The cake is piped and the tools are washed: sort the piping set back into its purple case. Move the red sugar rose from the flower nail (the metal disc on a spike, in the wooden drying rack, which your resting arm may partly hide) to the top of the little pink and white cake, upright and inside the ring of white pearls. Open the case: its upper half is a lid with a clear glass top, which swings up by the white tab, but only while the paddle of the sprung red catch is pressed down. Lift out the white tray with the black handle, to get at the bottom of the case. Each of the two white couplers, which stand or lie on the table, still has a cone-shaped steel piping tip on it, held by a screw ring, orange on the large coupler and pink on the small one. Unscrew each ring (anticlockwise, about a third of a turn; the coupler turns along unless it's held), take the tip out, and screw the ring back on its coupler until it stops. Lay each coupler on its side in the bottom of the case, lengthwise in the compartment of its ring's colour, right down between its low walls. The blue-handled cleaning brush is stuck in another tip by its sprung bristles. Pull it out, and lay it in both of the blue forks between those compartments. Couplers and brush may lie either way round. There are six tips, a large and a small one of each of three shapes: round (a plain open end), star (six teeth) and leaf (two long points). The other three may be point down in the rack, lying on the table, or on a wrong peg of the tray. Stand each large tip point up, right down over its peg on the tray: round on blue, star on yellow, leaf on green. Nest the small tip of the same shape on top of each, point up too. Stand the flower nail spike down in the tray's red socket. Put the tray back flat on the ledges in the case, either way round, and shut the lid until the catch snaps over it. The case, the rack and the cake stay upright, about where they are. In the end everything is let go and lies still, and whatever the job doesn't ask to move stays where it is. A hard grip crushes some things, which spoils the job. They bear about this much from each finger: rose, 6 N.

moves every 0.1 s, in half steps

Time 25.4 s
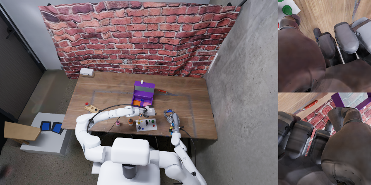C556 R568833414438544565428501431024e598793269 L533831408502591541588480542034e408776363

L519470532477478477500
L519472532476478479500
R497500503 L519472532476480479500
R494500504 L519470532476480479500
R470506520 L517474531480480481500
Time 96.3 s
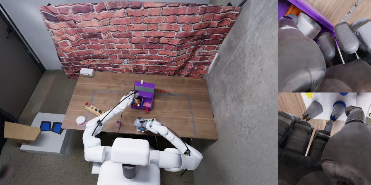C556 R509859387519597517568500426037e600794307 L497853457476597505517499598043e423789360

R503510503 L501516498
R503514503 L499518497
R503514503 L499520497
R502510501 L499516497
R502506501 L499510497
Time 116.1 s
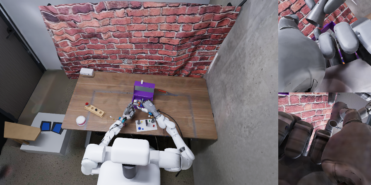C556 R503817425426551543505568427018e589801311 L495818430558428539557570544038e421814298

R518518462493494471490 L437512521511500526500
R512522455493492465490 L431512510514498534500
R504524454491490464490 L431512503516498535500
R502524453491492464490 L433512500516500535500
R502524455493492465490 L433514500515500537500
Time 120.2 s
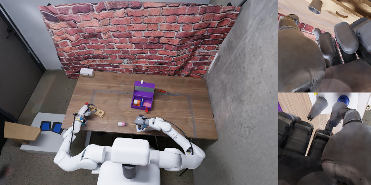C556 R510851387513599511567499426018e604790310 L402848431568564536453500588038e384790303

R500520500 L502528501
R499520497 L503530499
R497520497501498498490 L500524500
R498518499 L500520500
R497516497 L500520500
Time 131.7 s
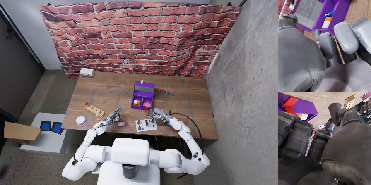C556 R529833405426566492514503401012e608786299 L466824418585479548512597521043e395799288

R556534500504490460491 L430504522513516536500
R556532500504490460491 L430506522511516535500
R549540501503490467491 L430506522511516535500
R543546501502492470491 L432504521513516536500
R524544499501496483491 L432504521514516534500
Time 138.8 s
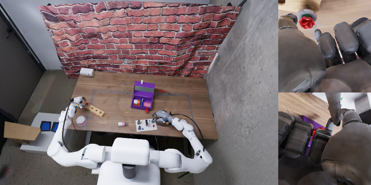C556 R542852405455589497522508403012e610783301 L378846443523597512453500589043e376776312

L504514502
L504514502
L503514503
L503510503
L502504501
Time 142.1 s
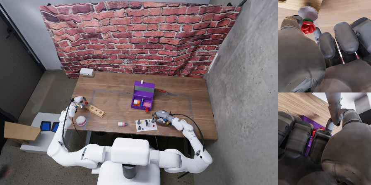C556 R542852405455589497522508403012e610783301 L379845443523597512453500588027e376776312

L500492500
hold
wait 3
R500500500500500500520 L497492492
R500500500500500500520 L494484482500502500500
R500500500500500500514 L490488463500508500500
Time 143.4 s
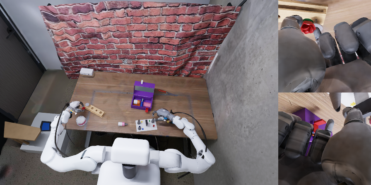C556 R544843406457590497522507403026e614778300 L376842426524597509464500593027e373770300

R530452517501504487500 L479498432502512501500
R533466519500504485500 L476500429500512500500
R531478515499502487500 L475498437500510500500
R533474520500502485500 L476506438500510500500
R538470523501504483500e504492502 L479514432500510500500
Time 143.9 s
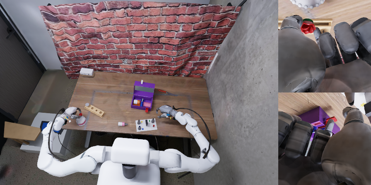C556 R552837410470595497520504402026e617770301 L372842409525597507475500597027e372768293

R532472522502504486500e499500497 L480516444500508500500
R539468525503504484500 L486518470
R549466527500506478500 L494522493
R552460531503506477500 L498526499
R531472520502502486500e498506506 L502518501
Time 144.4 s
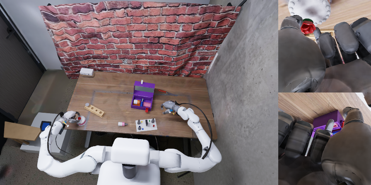C556 R562830415484599499517501401026e618767302 L370847404525597506478500597027e373769291

R524480515500502489500e493518506 L501506503
R525478517499504491500
R529476519502504490500
R522480516502502490500
R518488510501502492500e496512505
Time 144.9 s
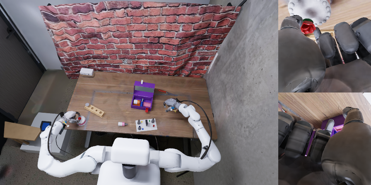C556 R569826419494600499514500401026e618768304 L370848404525597506478500597027e373769292

R512490507500502494500e494516504
R510490507
R512490507500500496500
R514490508500500494500
R511492505
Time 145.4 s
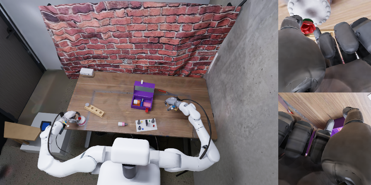C556 R571823421498600500514500401026e617769305 L370848404525597506478500597027e373769292

R506496502e496510500
Re496512500
hold
R504498500
hold
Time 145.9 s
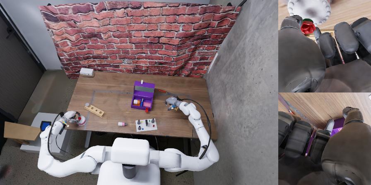C556 R572823421499600499514500401026e617770305 L370848404525597506478500597027e373770292

hold
hold
hold
L496508500
L493514501
L496512500
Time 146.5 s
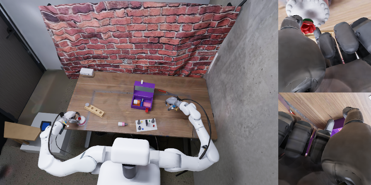C556 R572823421499600499514500401026e617770305 L369849404525597506478500598027e373770293

L500512500
L500512500
L500516500
L500516500
L501514498
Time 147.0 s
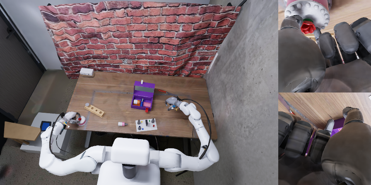C556 R572823421499600499514500401026e617770305 L369852404525597506478500598027e373771295

L501508498
hold
hold
hold
L500500500500500500533
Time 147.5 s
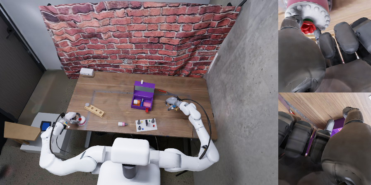C556 R572823421499600499514500401026e617770305 L369853404525597506478500598034e374772295

L500500500500500500533
L500500500500500500516
hold
hold
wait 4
L500476500
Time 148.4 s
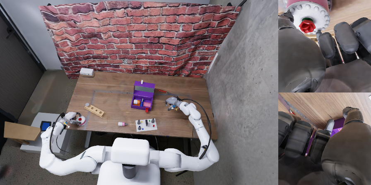C556 R572823421499600499514500401026e617770305 L369852404525597506478500598055e373771295

L500450500
L503446523498500504500
L510454543499500508500
L517468557500502511500
L520480561497502512500
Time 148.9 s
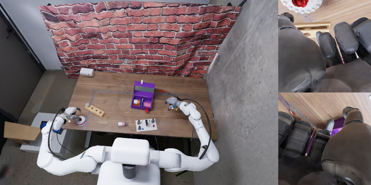C556 R572823421499600499514500401026e617770305 L370843412520598504477500597055e372767296

L521486563497500512500
L523486564498502510500
L525488565497502512500
L522488570496500514500e506510548
L519492547499502508500e509524530
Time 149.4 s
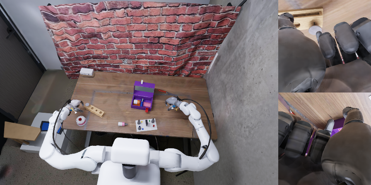C556 R572823421499600499514500401026e617770305 L374840427509600502477501597055e372765306

L522488551500502506500
L517490553499500508500
L516486555498500510500
L515492541499500508500e512522533
L512494529e512528523
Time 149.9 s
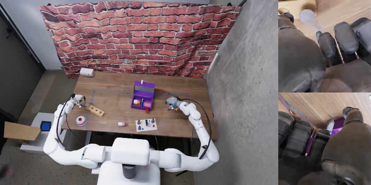C556 R572823421499600499514500401026e617770305 L378838439502600500477500597055e374768315

L511504520500500500500
L503512514
L502518510
L504518506499500502500
L503514508
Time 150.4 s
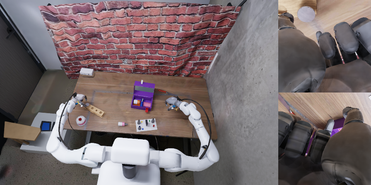C556 R572823421499600499514500401026e617770305 L379841442501600500477500597055e375772318

L501512507e508518508
L501512507e509518508
L502508505
hold
hold
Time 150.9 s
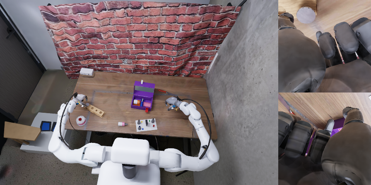C556 R572823421499600499514500401026e617770305 L379843443501600500477500597055e377774319

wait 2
L499514502
L497526501
L498528499
L498522499
L499516502
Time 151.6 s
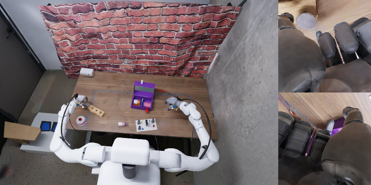C556 R572823421499600499514500401026e617770305 L379848443501600500477500597055e378776321

L500516500
L500516500
L500516500
L500516500
L500512500
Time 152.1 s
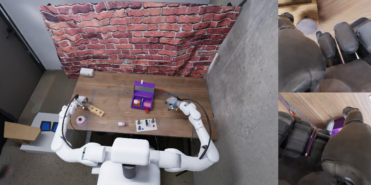C556 R572823421499600499514500401026e617770305 L379852443501600500477500597055e379778321

L500506500
hold
hold
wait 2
L500500500499500502460
L500500500499500502460
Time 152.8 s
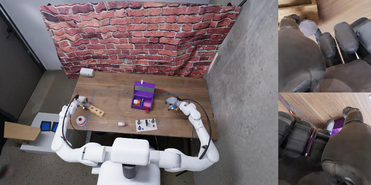C556 R572823421499600499514500401026e617770305 L379852443500600500477500597034e379778322

L503500499500500500469
L501500498500500500470
L501500498500500500470
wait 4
L500494500
L500486500
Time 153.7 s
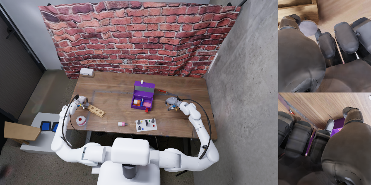C556 R572823421499600499514500401026e617770305 L379852443501600500477500597034e379777321

L499474502
L499470502
L497468501
L497468501
L505466498499502502490
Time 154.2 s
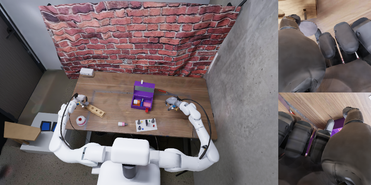C556 R572823421499600499514500401026e617770305 L380845443501600500478500598034e377775320

L517462496500504500490
L532456492502508501490
L540452489502510501490
L547450485500512500490
L547452485499512502490
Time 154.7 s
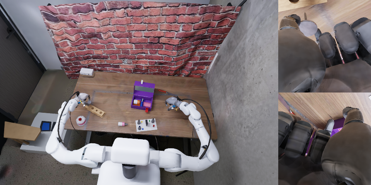C556 R572823421499600499514500401026e617770305 L389834440501600500486501599034e375771316

L552458485501512503490
L555464484502512501490e500508485
L560474482500512500490e504514486
L563478483503512499490
L563486483502512501490
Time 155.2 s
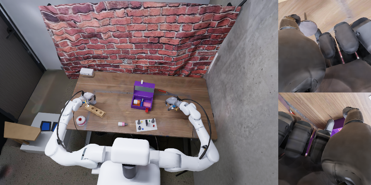C556 R572823421499600499514500401026e617770305 L404827436500600500497500600034e374771313

L565494480500512500490
L565498480500512500490
L568502479500510500490
L568504479500510500490
L568502477500512500490
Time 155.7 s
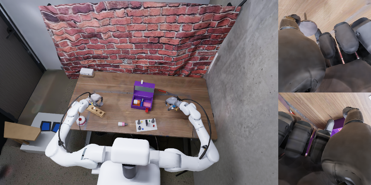C556 R572823421499600499514500401026e617770305 L419827431500600501505499600034e375772312

L566502478500512500490
L568502479500512500490
L567500481500512500490
L569498481500512500490
L566498482500512500490
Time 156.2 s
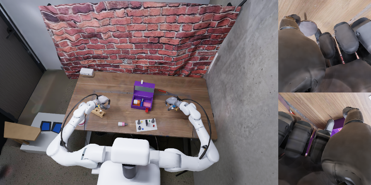C556 R572823421499600499514500401026e617770305 L437827425500600500517500599034e375774314

L569498481500512500490
L568498483500510500490
L569498481500512500490
L569498481500512500490
L569498481502512501490
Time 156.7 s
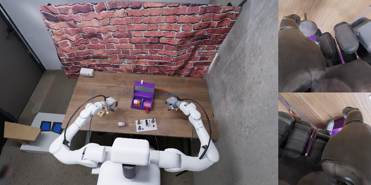C556 R572823421499600499514500401026e617770305 L453827420500600500526500596034e378777317

L569498481502512501490
L570498479500512500490
L569498481500510500490
L569498481501512498490
L571498480501512498490
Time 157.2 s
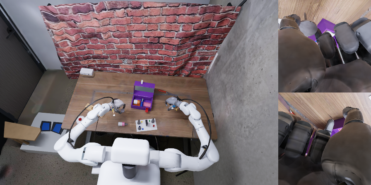C556 R572823421499600499514500401026e617770305 L470827415500600500536500593034e382782322

L569498481500512500490
L570496479500512500490
L569496481500512500490
L571498482500512500490
L571498482500512500490
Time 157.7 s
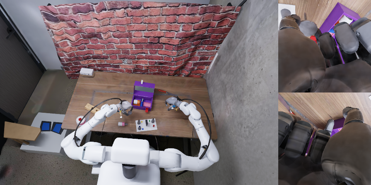C556 R572823421499600499514500401026e617770305 L487827410500600500545500589034e389789329

L569498481501512498490
L569498481501512498490
L567498481500512500490
L569498481500512500490
L569500481500510500490
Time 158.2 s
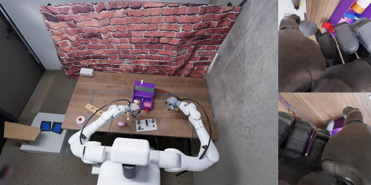C556 R572823421499600499514500401026e617770305 L502827405501600500553500585034e397794335

L567500481500510500490
L567500481500512500490
L566500482500512500490
L566506482499512502490
L566510482499512502490
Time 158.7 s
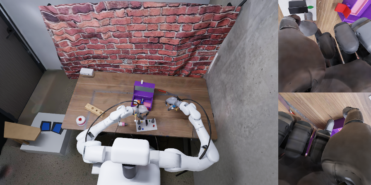C556 R572823421499600499514500401026e617770305 L520828400501600500562500579034e409798341

L567518481500512500490
L567526481502512501490
L547522487500510500490
L544528488500510500490
L544534493501508503490
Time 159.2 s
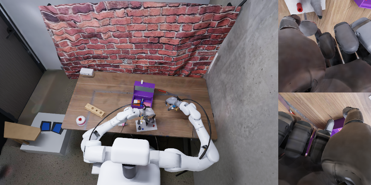C556 R572823421499600499514500401026e617770305 L534834396501600500569500572034e418800344

L546536485499510502490
L537530490500508500490
L520520498
L511520500e505496509
L507522503500502500490e501496507
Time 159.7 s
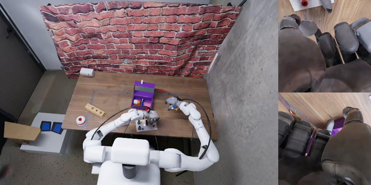C556 R572823421499600499514500401026e617770305 L541840393501600500572499569034e423801346

L504524502
L503520503
L504516502
L504516500
L504516500
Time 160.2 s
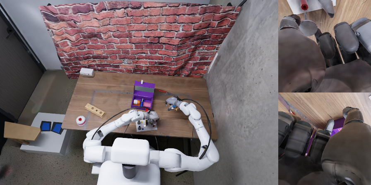C556 R572823421499600499514500401026e617770305 L542844394501600500573500569034e423801346

L503516499500502500490
L502512501
L500508500
hold
hold
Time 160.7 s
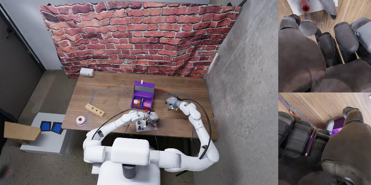C556 R572823421499600499514500401026e617770305 L542846393501600500573500568034e424801346

hold
L499504508493500506490
L497506512487500510490
L498500514492500508490
L498498510
L498498504
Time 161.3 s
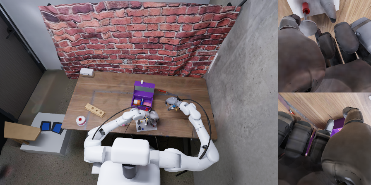C556 R572823421499600499514500401026e617770305 L542847394496600494573507568034e426800348

L498498504
L498498504
L498498504
hold
L499502502
L499506502
L499512502
L502516501
L501512498
L502512496
